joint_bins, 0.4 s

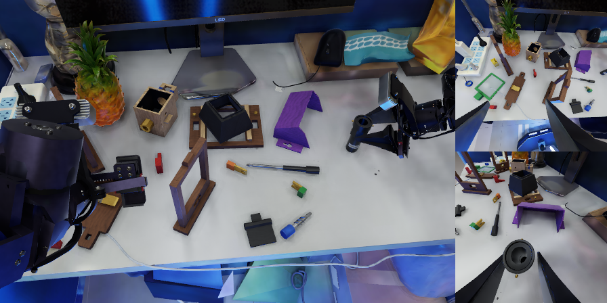R joints -29 131 98 -53 -58 -88, 457 -393 62, 42 72 -55, 86 -51 -1, 46. L joints -41 84 69 -27 -24 -19, 371 99 213, 75 -12 -66, -15 -99 1, 88. Camera 71 -12 607, 59 -15 -80, -25 -97 0

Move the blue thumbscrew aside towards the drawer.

118 128 147 88 130 103 132 128 128 128 128 128 128 255
